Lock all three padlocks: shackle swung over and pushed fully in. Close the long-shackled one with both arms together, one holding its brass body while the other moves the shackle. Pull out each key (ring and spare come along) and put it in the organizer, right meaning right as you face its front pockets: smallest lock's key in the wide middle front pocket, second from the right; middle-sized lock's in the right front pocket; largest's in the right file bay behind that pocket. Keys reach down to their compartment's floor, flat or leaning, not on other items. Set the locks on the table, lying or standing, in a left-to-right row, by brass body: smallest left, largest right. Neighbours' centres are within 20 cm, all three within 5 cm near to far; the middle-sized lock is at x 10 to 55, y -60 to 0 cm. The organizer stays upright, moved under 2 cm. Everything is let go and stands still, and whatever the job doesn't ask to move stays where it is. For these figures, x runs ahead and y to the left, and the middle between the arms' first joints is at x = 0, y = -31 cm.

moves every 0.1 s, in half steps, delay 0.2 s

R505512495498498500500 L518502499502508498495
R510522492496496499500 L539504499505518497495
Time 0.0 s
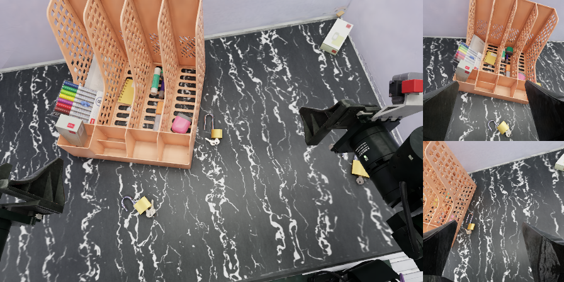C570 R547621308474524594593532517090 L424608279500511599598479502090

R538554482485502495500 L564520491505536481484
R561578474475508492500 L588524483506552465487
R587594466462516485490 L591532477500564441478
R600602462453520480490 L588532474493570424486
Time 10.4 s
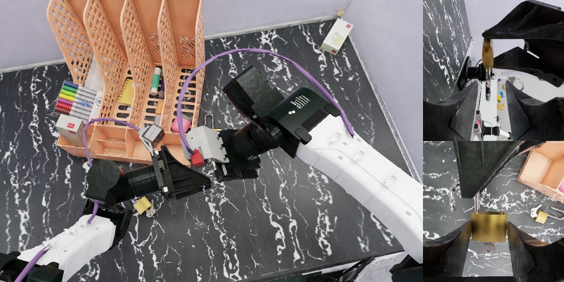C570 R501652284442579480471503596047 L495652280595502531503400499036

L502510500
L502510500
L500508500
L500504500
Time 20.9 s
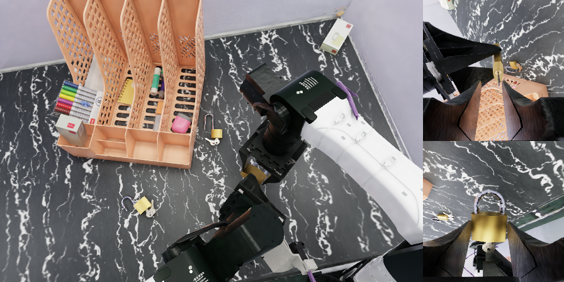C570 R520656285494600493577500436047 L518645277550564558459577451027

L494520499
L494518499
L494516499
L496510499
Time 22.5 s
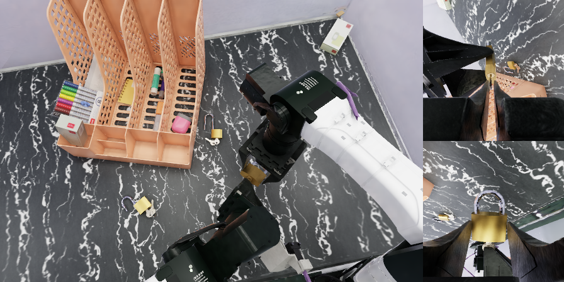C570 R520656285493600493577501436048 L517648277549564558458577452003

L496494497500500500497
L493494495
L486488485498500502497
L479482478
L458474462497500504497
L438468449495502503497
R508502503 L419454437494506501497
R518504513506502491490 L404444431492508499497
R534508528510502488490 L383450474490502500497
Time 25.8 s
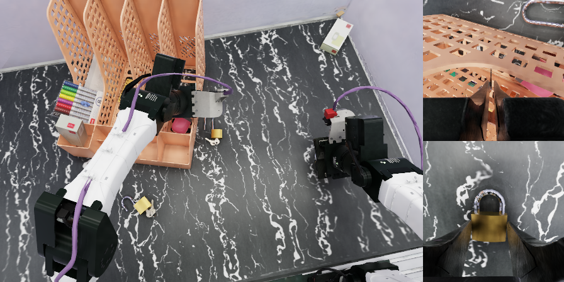C570 R570688299495588546598497517047 L475677341531583547502549413003

R470498531514490513490 L516490511504504490497
R471498527512490512490 L517492507501504492497
R471498527512492510490 L515494505499504492497
R473496526510492510490 L514494502499504492497
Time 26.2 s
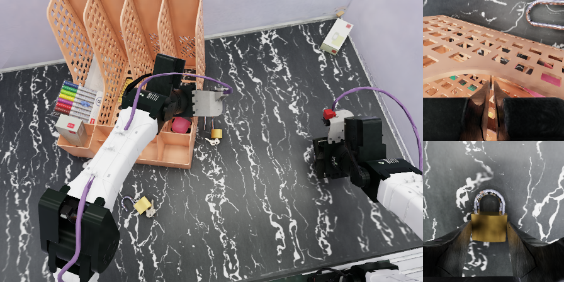C570 R569688299493588548598497518047 L476677342531582548502550414003

R480496521509494508490 L514494502499504494497
R487496516507496505490 L512496500499502494497
R492496511 L508498501
R495498505 L505502497
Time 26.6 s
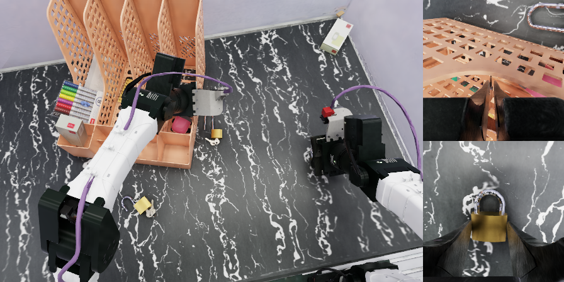C570 R567688302489586550598501521047 L477676343534581549502551414003

R497498504 L502502498
hold
hold
hold
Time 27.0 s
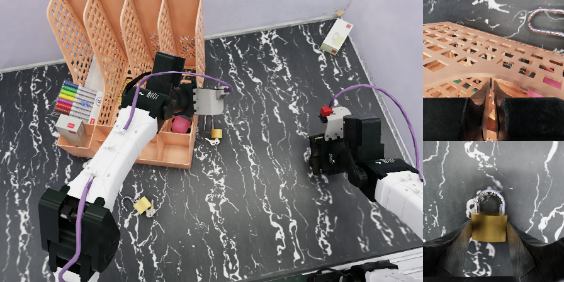C570 R566688303488585552598501522047 L478676343535580548503551414003

hold
hold
hold
hold
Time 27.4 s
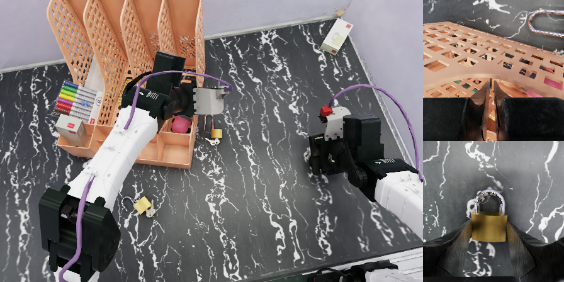C570 R566688303488585552598501522047 L478676343535580548503550414003

R502498500500502500536 L500502498500500502514
R502498500500502500536 L500502498500500502509
R502498500500502500534 L500500500500500502508
hold
R501500496
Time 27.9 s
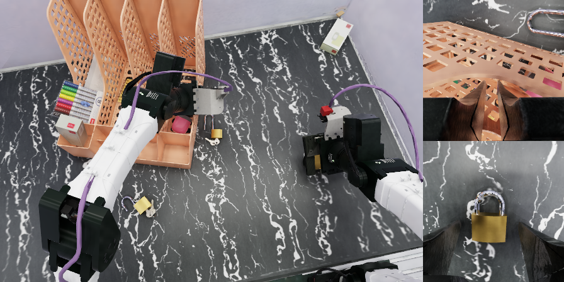C570 R566688303487584552598501522082 L477676343535581548503550413012

R501500496
R501500496
R501490496 L497496493
R501478496 L496490487498500502500
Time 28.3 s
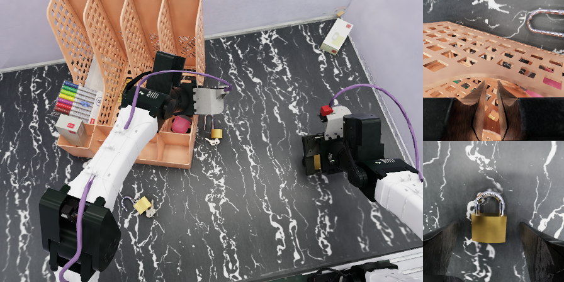C570 R566688303487584552598501522082 L477676343535581548503550413012

R501478496 L495472473
R500482498 L491454458495500503500
R501492496 L491420444
R501500494 L491376436
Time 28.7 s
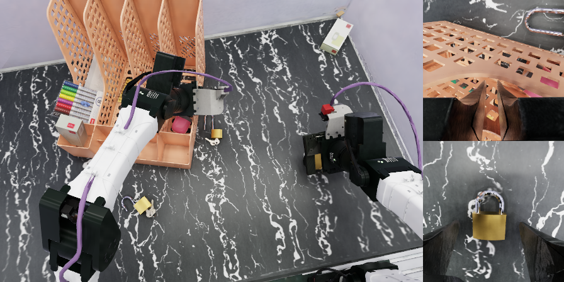C570 R566685304487584553598501522082 L477678341534582545503547412012

R504470487493502495500 L499324435514500490500
R509442481489506492500 L510296431524498480500
R473404505499510492492 L508328416514480456505
R436384528511512494492 L508368404500462431505
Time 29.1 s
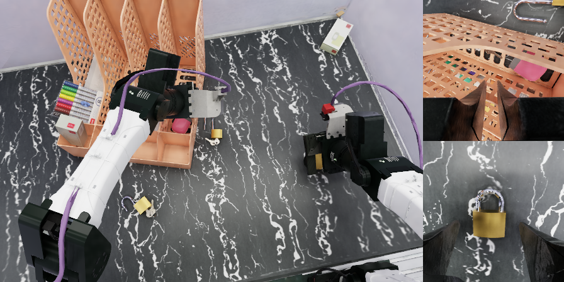C570 R566683303489585551598500521082 L475662334534581547504549413012

R387416531511516498486 L504420405485448410507
R365454528508522499491 L504446416475442396500
R360490523502528498487 L498456427468442389506
R364508525502532498492 L497454435465444384500
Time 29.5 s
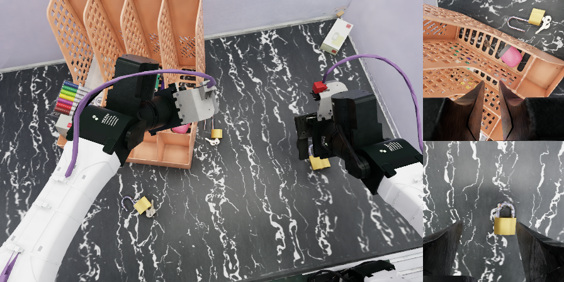C570 R549664309489579560598498522067 L474649318547572552536538415019

R362500535506534499487 L501448433463452384506
R360490545512536500492 L506444430460458381500
R349490553515532507489 L508442428457466383506
R344500556517528509494 L507442426453472384500
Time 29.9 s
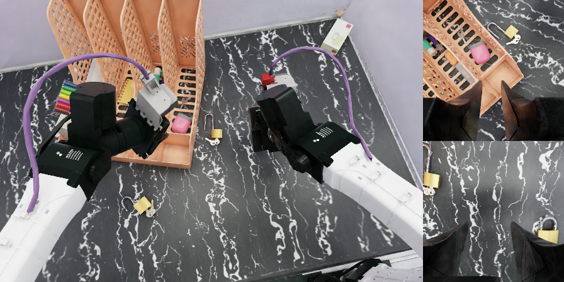C570 R523664314492578562599498515053 L469650307561557555571493430026

R390538540511524506495 L505442424448480388505
R435570525504520501500 L501442421446486389500
R488578508499516494500 L498448418441490394505
R509564508501514494500 L496456414436496398500
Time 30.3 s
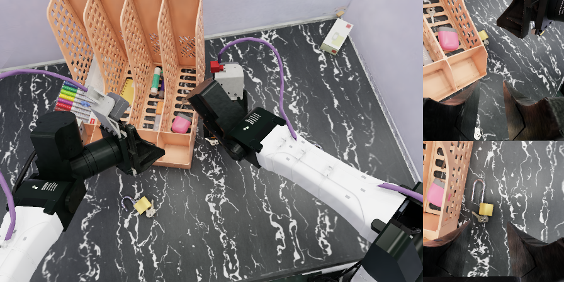C570 R499667319493575566600502509047 L466650297574538556565439455031

R513538508503510496500 L494466408432498409500
R513526506503508496500 L491476401431498419500
R513520508503506496500 L488472403453502443500
R513520506503506496500 L487468409476504463500
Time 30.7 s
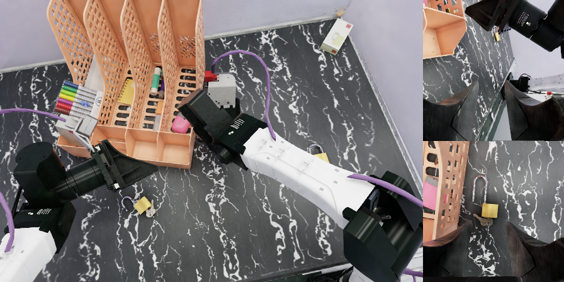C570 R499672320496575565600501506047 L464652285582523553531405492034

R513520506503506494500 L490462429499506482500
R513520504501506494500 L493468446510506492500
R512518502501504494500 L498480463509506495500
R510516502 L501492472507506497500
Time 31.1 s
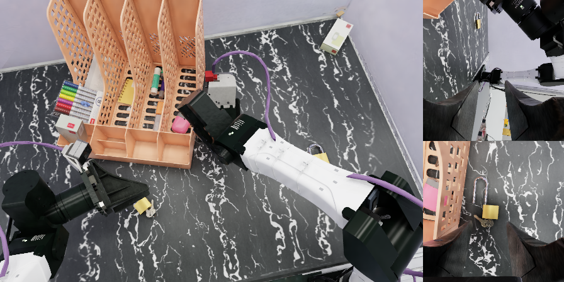C570 R499673320496575566600501505047 L462649275584517552517402504034

R506510501 L502496478507504497500
R502504500 L499496480506504499500
L499496480506504499500
L499494482508504499500
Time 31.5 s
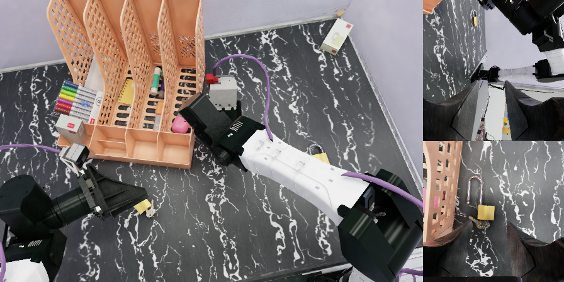C570 R500675320499575566600499503047 L462649274584516551516401504034

L501496484506504499500
L502496488506504501500
L501498496
hold
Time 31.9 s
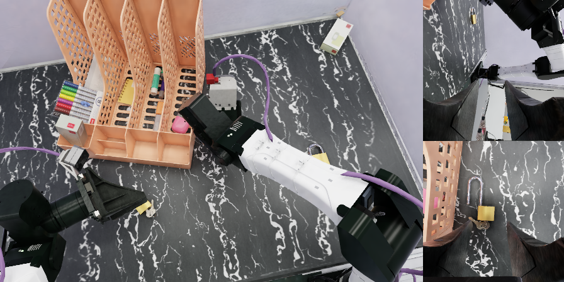C570 R500675320499575567600499503047 L462648272585514550515401502034

hold
hold
hold
R497516506
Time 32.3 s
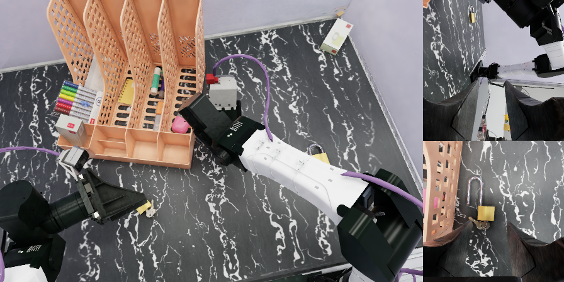C570 R500675320499575567600499503047 L462648272586514550515401501034

R496534513
R495554517
R497570520498498500500
R499564516
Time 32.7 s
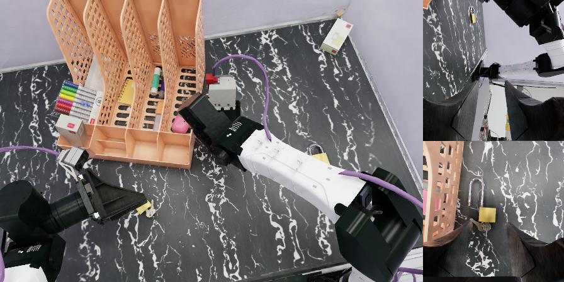C570 R499678322498574567600499503047 L462648272586514550516401500034

R500548514
R496524510
R495508507501494504500
R495502505
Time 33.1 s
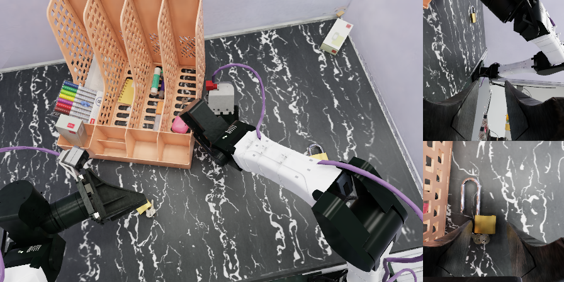C570 R500687323500575566600498502047 L462648272586514550516401500034

R498504502
hold
hold
hold
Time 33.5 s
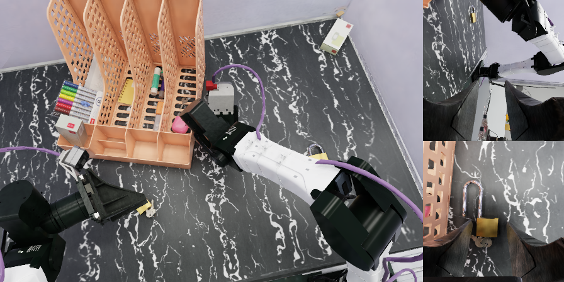C570 R499687324498574567600500503047 L462648272586514550516401501034

hold
hold
hold
hold
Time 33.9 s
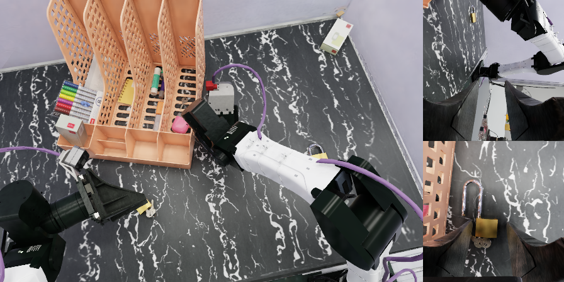C570 R499687323497575566600500505047 L462648272586514550516401501034

hold
R500498500500502500460
R500498500500502500460
R500498500500502500466
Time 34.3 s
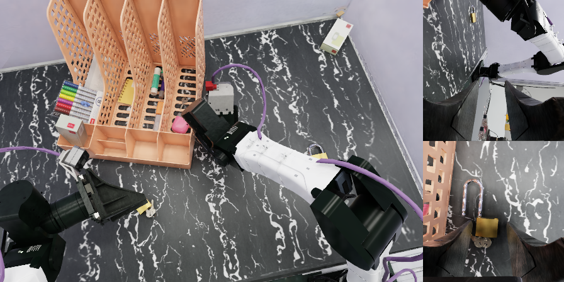C570 R499687323497575566600500505034 L462648272586514550516401501034

R500498500500502498471
R500498500500502498471
R502498500500502498471
R509492493498502498490
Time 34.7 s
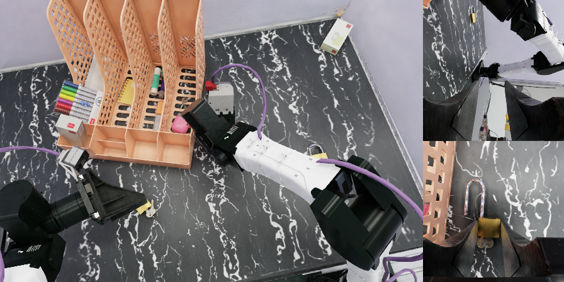C570 R499687323497575566600500505031 L462648272586514550516401500034

R517486487497502495490
R512460478496498501490
R508436467497496508490
R501408447498470512490
R491384434499446518490
R491390423499414516490
R489406423502392513490
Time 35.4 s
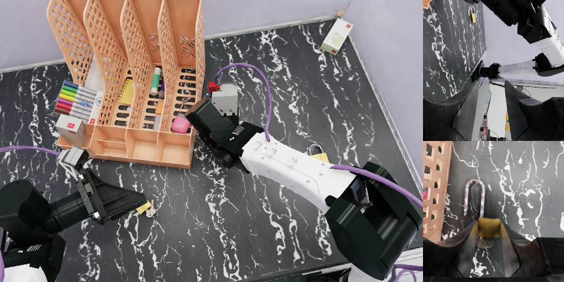C570 R502680317491577563599501512031 L462648272585514550516401500034

R491432423501378508490
R489448425501372506490
R481450420502368511490
R483450410500366512490
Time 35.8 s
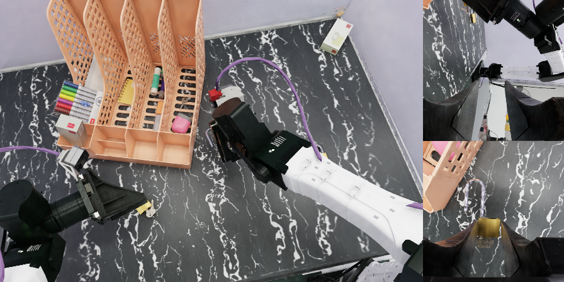C570 R503669306461578549583506556031 L462648272585514550516401500034

R488448403498366512490 L507492505508500499500
R491446401496366513490 L516486513516500501500
R484434418501372516490 L540488517519508497500
R477428431507376519490 L562492519518516491500
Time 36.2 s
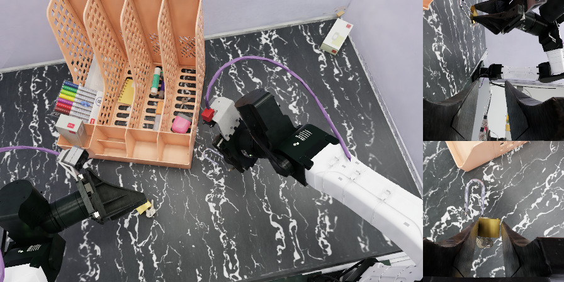C570 R505665295441579517539510591031 L462648273585513551516401499034

R473440443511392518490 L594508520503528484500
R475452445509406516490 L609514525492532478500
R479460446506432515490 L605510526489528480500
R481464448502454514490 L594504520491522482500
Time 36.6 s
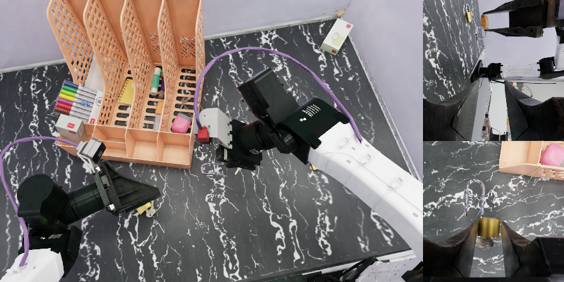C570 R502655290436576491490503599031 L473652276591509541511401499034

R483474455496470513490 L567492512498512487500
R484478463494480511490 L548484506503508492500
R483476471494486513490 L528482501505504495500
R482476477496488513490 L518486499505502497500
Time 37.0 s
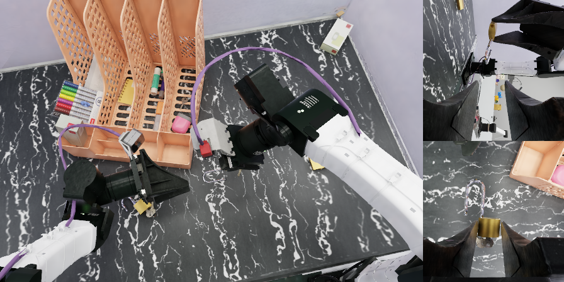C570 R502654287437576483476501597031 L485654279595506532504400505034

R481474479496490513490 L513492496
R481474479496490513490 L511496494
R481476481496492513490 L512496492
R486480485496494510490 L512498492
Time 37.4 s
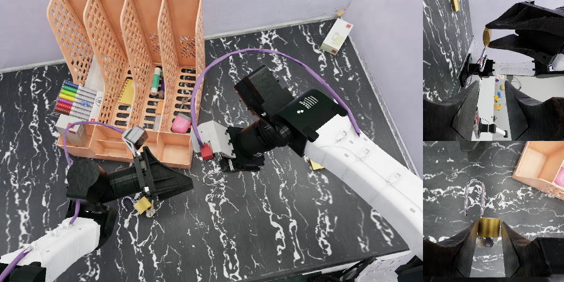C570 R502653286437575481473502596031 L486653280595504532503400503034

R492486490497496508490 L509498493
R497490495 L505500495
R500494498
hold
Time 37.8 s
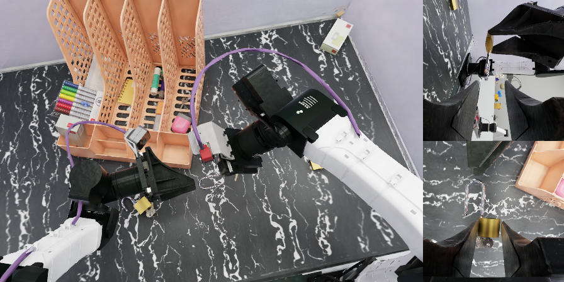C570 R500651284434572478470503595031 L487652279595503531503400502034

L500504498
L500504498
L500504498
L500504498
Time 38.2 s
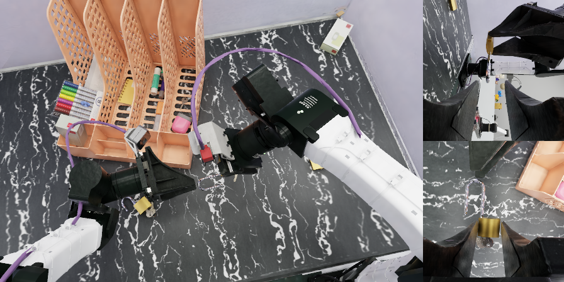C570 R500650284434571477470502595031 L487652280595503531503400502034

L500504498
L500504498
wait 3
L506502499
L512502502
L520502503
L525502506502500500500
L527498511
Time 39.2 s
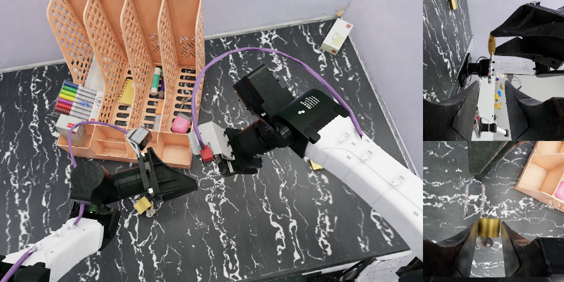C570 R500650283434571477470502595031 L489653279595504531503400503034

L528494515
L521488518506498499500
L517484519508498499500
L509484518508498499500
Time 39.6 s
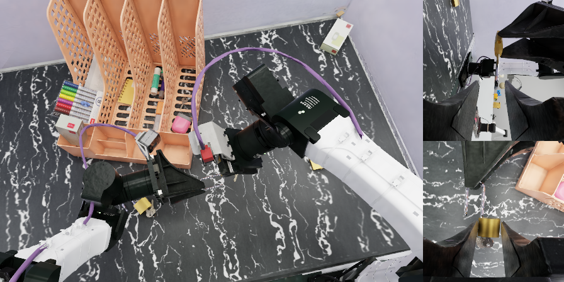C570 R500650283434571477470502595031 L493655278595505530504400504034

L506484515508498499500
L502486514506500499500
L502486513506500499500
L502486513506500499500
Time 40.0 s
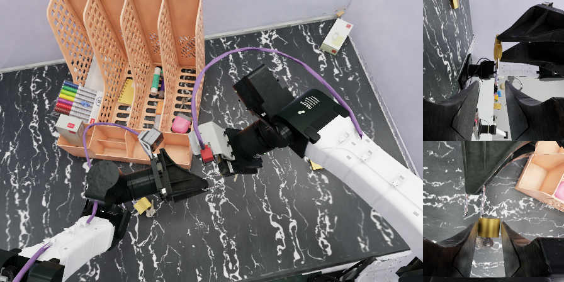C570 R500650283434571477470502595031 L494655279595505531504400504034

L502484511506500499500
L500486510
L501492506
hold
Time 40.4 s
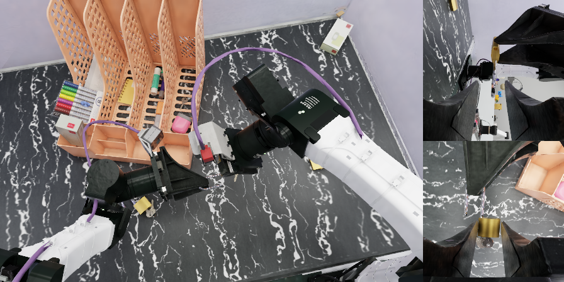C570 R500650284434571478470502595031 L494653281595504531503400502034

hold
hold
hold
L500500500500500500466
L500500500500500500466
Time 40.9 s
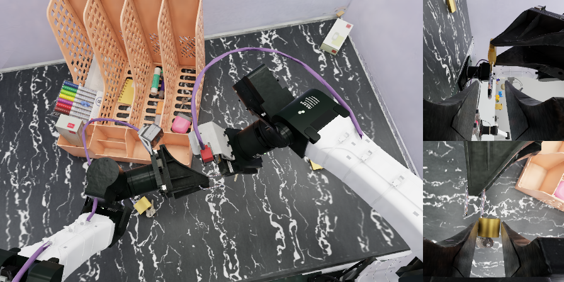C570 R500650284434572478470502595031 L494653281595504531503400501034

L500500500502500500477
hold
hold
hold
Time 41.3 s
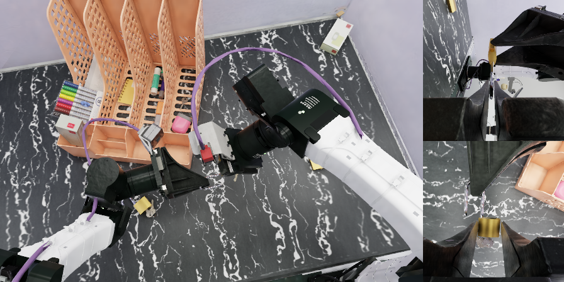C570 R500650284434572478470502595031 L494653281595504531503400501004

L494500499517500505496
L487500496535502510496
L485500495573502523496
L483498491604504532496
L486498489635506541497
L488500490654506549496
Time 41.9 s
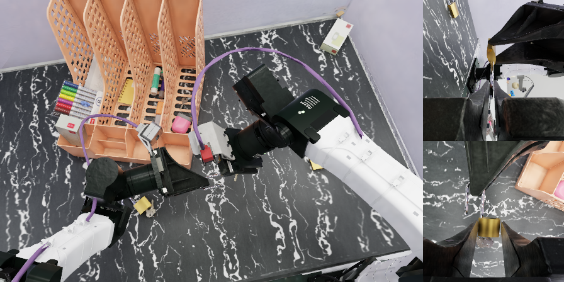C570 R500650284434572478470502595031 L494653281595503531510403477004

L490502490668508551497
R504504499 L493504491673508554497
R506506499 L495506495677506555497
R506506499 L496508497679506555497
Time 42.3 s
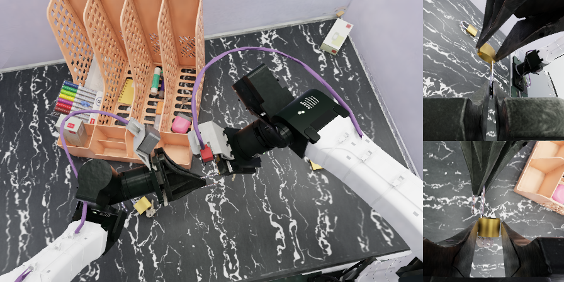C570 R499650284432570477469501595031 L492651282596502530526448419004

R506506501 L496508497681504556497
R504504503 L496508501683502556497
R501502504 L494506501685502556497
R499500506 L491506503687502557497
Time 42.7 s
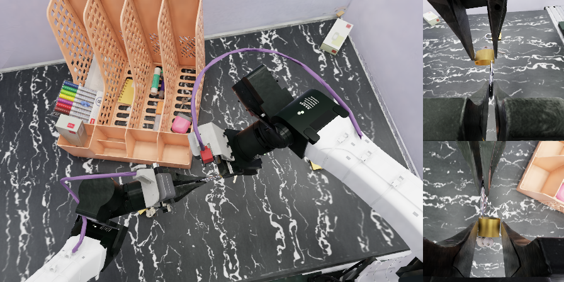C570 R500650283434571476469503595031 L494650280596503526524529408004

R497498506 L489504502676500553497
R497498506 L487502502666498549497
R497498508 L489502504635498539497
R499498508 L491502505606496530497
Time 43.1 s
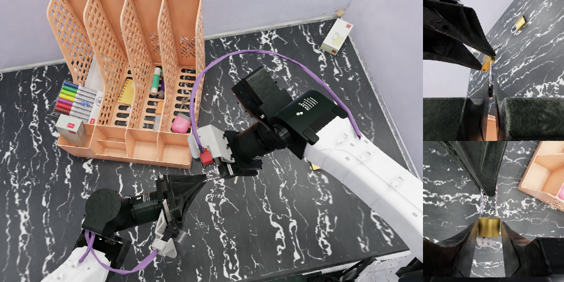C570 R500651282435572476469503595030 L494650279597505525506591459004

R497498508 L493504505574494521497
R497498504 L497502504553494513497
R498498502 L504502503531494507497
L510502502519496505497
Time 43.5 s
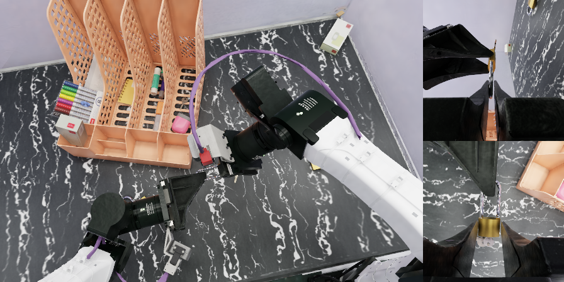C570 R500651283435573478469501595030 L494650279596505526494600501004

R499496496 L520504501513498504497
R499496496 L530504503512498502496
R497496495 L532502505514500502496
R497496493 L530502505515500505496
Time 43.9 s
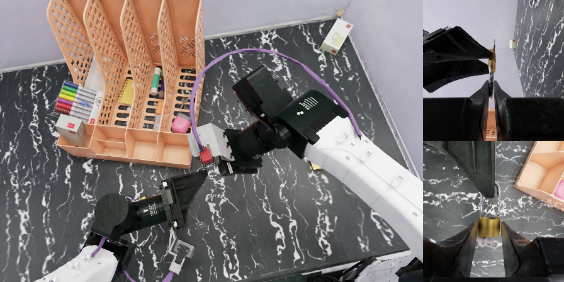C570 R500651284435573479470501595030 L496650281596506529493600505004

R493496493 L520500501519500505496
R490496488 L518500499521502506496
R490496488 L515500494517502505496
R490494488 L513500494515502505496
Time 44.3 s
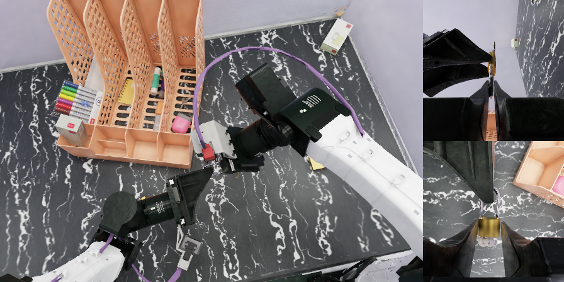C570 R501651285435573480471501596030 L498651282595506530492599508004

R490494486 L504498490513504504496
R490494486 L494498487513504504496
R490494486 L494498485511504504523
R492494488 L496498485511504504523
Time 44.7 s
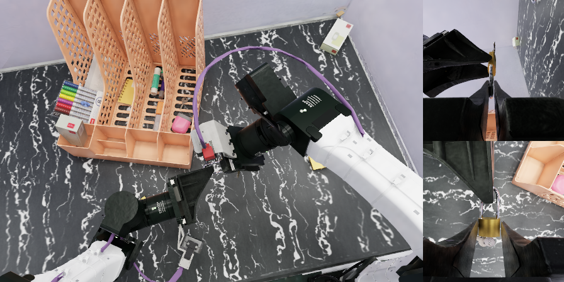C570 R501651286435573481472500596030 L498651282595506530491599510004

R492496488 L496500485508504501519
R505502507507498497490 L496502485
R515506519511500494490 L496502487
R515508521511500494490 L496502485
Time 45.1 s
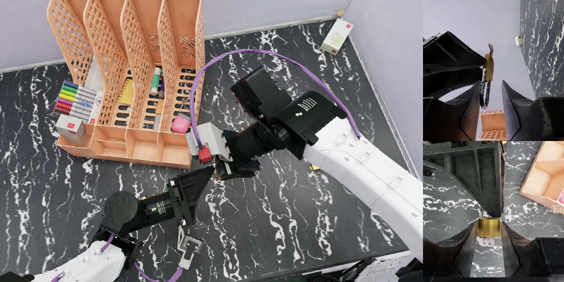C570 R498649281432569474470506595030 L498650282595506530489598516026

R513508518511500494490 L496502487
R513508518511500494490 L496500489
R511506516509502495490 L493496493
R508504512507502497490 L485494491
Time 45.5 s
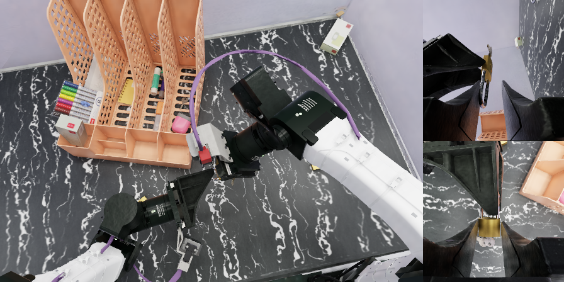C570 R499650282433570475469504595030 L498651280596506529489598515026

R505500507 L477492492
L461490491
L453486490
R500498500500508498490 L442486486502498500500
